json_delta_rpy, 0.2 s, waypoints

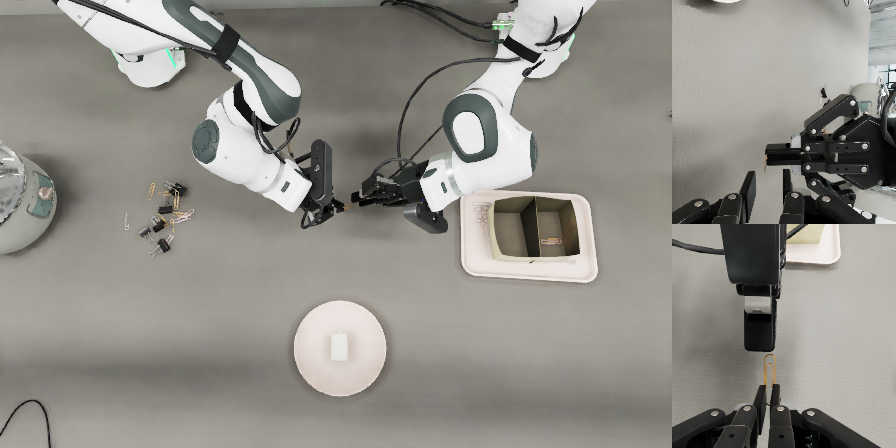R 473 3 132, 0 57 -82, 100 1 1, 9. L 467 53 161, -1 -82 -57, 0 -57 82, 27. Camera 835 42 1035, -34 -4 -94, -1 100 -4

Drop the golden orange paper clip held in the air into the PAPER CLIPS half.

{"right": {"position": {"x": -1.7, "y": 3.4, "z": 2.4}, "rotation": {"roll": -0.3, "pitch": 0.6, "yaw": -0.1}, "grip": 0.00}, "left": {"position": {"x": 3.8, "y": -1.3, "z": -7.6}, "rotation": {"roll": 0.4, "pitch": -0.5, "yaw": 0.6}, "grip": 0.29}}
